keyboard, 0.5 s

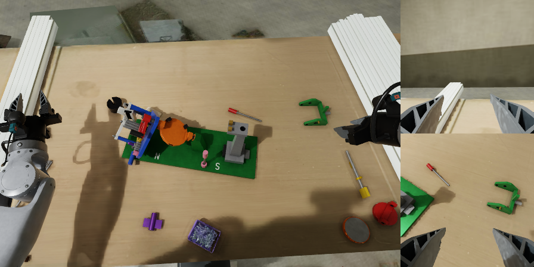R 360 522 290, -22 82 53, 92 0 39, 50. L -457 540 391, -27 -3 96, 96 8 27, 49. Camera 757, 0 89 46, 100 0 0

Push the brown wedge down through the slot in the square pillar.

L> d11 r25 s9 i7 q8 l9
